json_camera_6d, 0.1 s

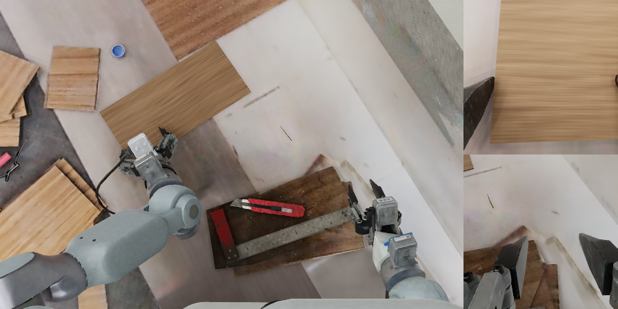R 271 66 1231, -16 -66 73, 98 -20 4, 46. L -209 -35 1356, -34 -48 81, 85 -53 5, 96. Camera 1330, 0 -20 -98
{"right": {"position": [0.271, 0.066, 1.231], "rotation": [-0.119, -0.721, -0.683, 0.979, -0.199, 0.039], "gripper": 0.046}, "left": {"position": [-0.209, -0.035, 1.356], "rotation": [-0.407, -0.702, -0.584, 0.846, -0.530, 0.048], "gripper": 0.096}}

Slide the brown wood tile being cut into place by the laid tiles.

{"right": {"position": [0.271, 0.066, 1.231], "rotation": [-0.119, -0.721, -0.683, 0.979, -0.199, 0.039], "gripper": 0.046}, "left": {"position": [-0.192, -0.046, 1.360], "rotation": [-0.404, -0.706, -0.582, 0.850, -0.525, 0.047], "gripper": 0.096}}
